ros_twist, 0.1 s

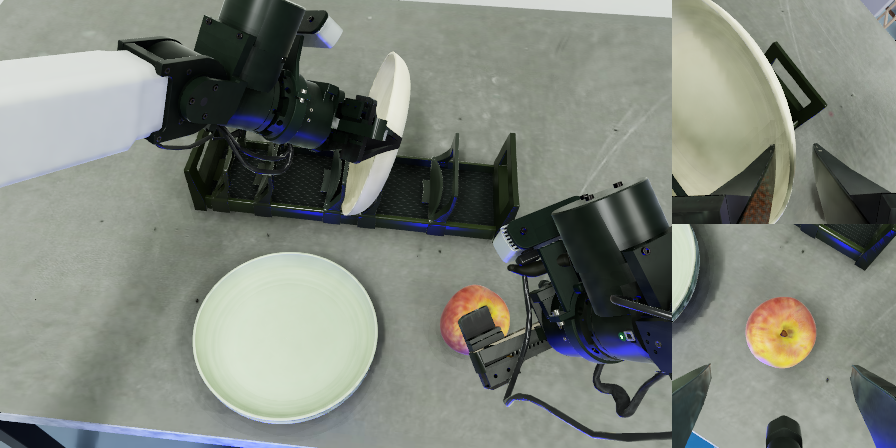R 237 -149 124, 41 26 -87, 54 -84 0, 88. L 394 -6 175, 36 -73 -58, -58 -66 47, 23. Camera -36 -19 623, 58 8 -81, 14 -99 0

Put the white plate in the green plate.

right_twist: {linear: {x: 0.000, y: 0.000, z: 0.000}, angular: {x: 0.00, y: 0.00, z: 0.00}}
right_gripper: {position: 0.088}
left_twist: {linear: {x: -0.004, y: 0.004, z: 0.000}, angular: {x: 0.03, y: 0.00, z: -0.02}}
left_gripper: {position: 0.000}
